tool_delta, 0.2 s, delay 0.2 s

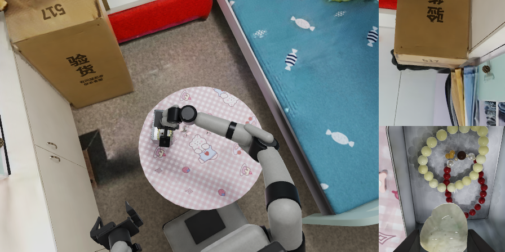R -95 1188 387, -8 99 13, -99 -9 9, 30. L -228 913 15, -37 62 69, -87 4 -50, 89. Camera 1291, 0 95 30, 100 0 0

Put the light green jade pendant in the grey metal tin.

R519525531498501502492
